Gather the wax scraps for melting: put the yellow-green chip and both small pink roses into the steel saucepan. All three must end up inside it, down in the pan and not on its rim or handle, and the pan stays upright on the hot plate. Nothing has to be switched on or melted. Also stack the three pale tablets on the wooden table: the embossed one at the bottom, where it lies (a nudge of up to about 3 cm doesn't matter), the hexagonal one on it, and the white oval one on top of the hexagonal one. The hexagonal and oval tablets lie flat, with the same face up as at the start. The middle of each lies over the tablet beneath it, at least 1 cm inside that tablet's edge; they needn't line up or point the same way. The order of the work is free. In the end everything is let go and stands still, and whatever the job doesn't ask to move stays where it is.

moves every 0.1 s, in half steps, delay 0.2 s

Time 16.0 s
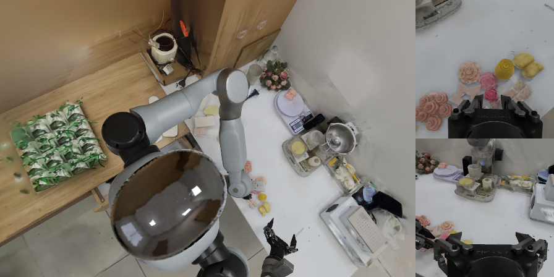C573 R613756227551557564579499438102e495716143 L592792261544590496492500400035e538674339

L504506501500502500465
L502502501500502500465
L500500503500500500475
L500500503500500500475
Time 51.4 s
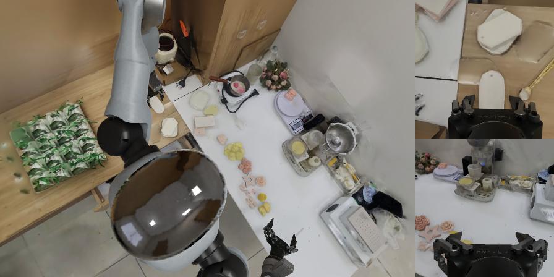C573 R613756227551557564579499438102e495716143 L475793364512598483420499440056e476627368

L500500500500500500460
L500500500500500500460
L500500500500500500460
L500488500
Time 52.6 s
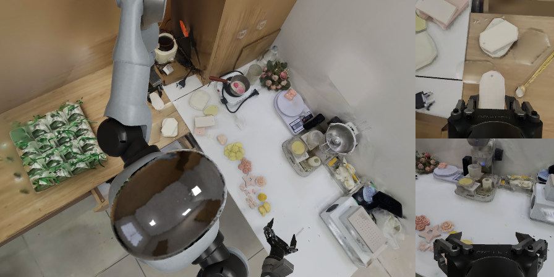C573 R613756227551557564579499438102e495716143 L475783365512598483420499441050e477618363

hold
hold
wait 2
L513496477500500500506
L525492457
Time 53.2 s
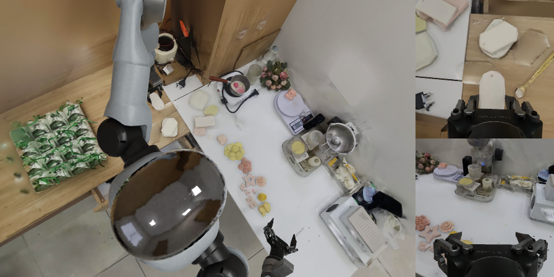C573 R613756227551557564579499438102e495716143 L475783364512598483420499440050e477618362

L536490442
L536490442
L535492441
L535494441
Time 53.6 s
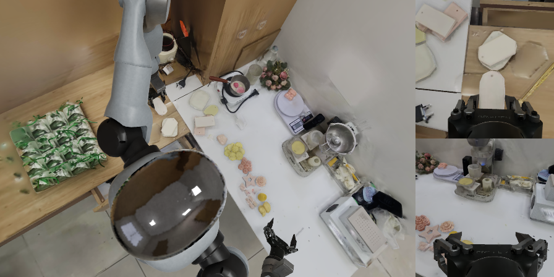C573 R613756227551557564579499438102e495716143 L481781355511598483420499440050e480615360

L535496441
L535498441
L521500463
L515508466
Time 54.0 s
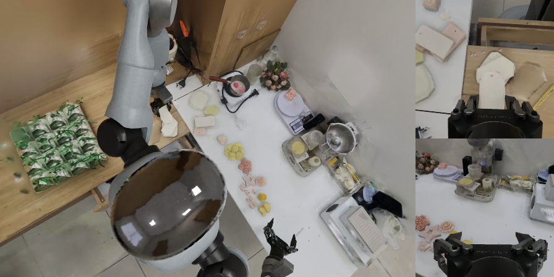C573 R613756227551557564579499438102e495716143 L488780344512598484420500440050e483614358

L517514470
L519512464
L511508478
L504514488
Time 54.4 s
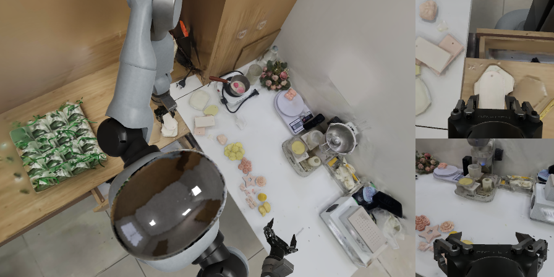C573 R613756227551557564579499438102e495716143 L492782338512598483420499440050e485616359

L502520494
L502520497
L504516501
L503514500
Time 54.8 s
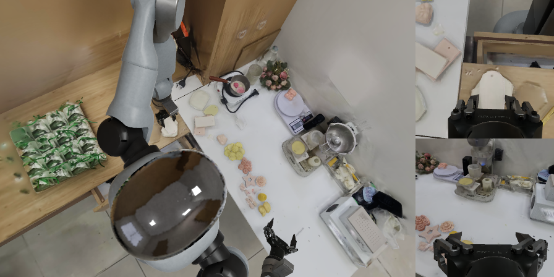C573 R613756227551557564579499438102e495716143 L492785336512598483420499441050e486619361

L503512500
L503512500
L504514501
L503510500
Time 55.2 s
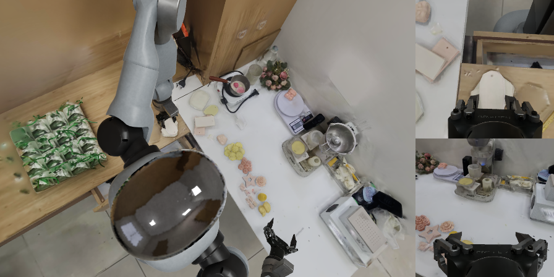C573 R613756227551557564579499438102e495716143 L493787335512598483420499441050e487622362

L502506501501500498515
L502502501500500500515
L499502502500500500512
hold
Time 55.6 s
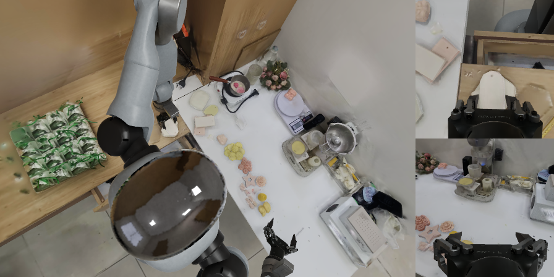C573 R613756227551557564579499438102e495716143 L493788335512598483420499440061e487623363

hold
hold
hold
hold
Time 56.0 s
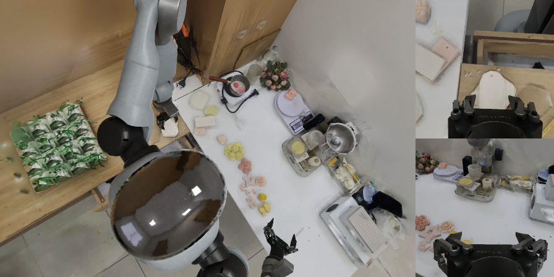C573 R613756227551557564579499438102e495716143 L493788335512598483420500440064e487621362

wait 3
L500484500
L500468500
L495436506500500500537
L486414515500500500537
L487402518500500500527
L486398515500500500509
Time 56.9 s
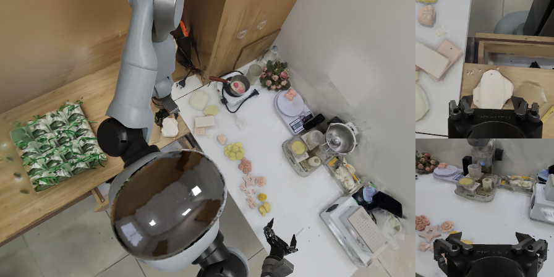C573 R613756227551557564579499438102e495716143 L492777337512598483420500440093e484611355

L493438510
L499482502
L499498494
L501498496
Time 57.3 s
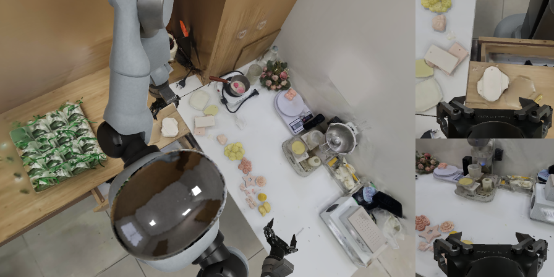C573 R613756227551557564579499438102e495716143 L490764340512598484420500440101e480598344

L501498496
L501498496
hold
hold
hold
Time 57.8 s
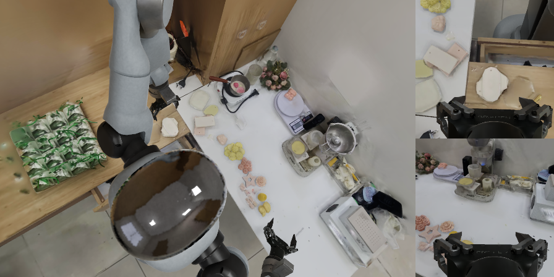C573 R613756227551557564579499438102e495716143 L490764339512598483420500440101e480598344

hold
hold
hold
hold
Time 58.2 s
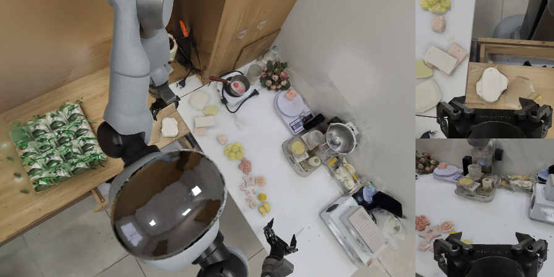C573 R613756227551557564579499438102e495716143 L490764339512598483420500441101e480598343

hold
hold
hold
hold
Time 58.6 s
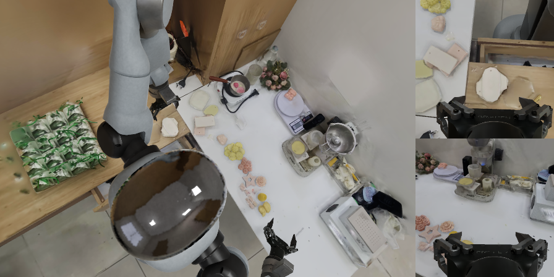C573 R613756227551557564579499438102e495716143 L490764339512598483420500441101e480598343

hold
hold
hold
hold
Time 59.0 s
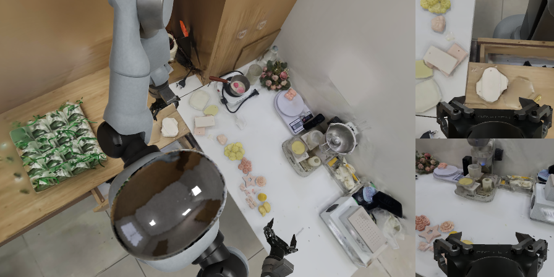C573 R613756227551557564579499438102e495716143 L490764339512598483420500441101e480598343

done
